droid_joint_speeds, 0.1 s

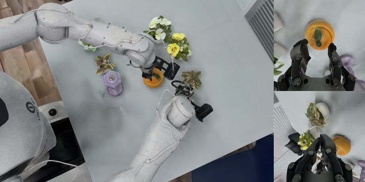R joints -10 -72 3 -48 93 37 -5, 649 -67 127, 49 40 -78, -77 -23 -60, 0. L joints 15 -80 -13 -50 28 -13 -66, 558 62 97, 19 -15 -97, -79 -61 -6, 47. Camera 348 -233 1191, 10 22 -97, 91 -41 0

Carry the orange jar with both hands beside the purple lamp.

[-0.06, -0.08, 0.04, -0.13, 0.10, -0.05, -0.33, 1.00, 0.21, 0.61, -0.12, -0.83, 0.00, 0.15, 0.34, 0.29]
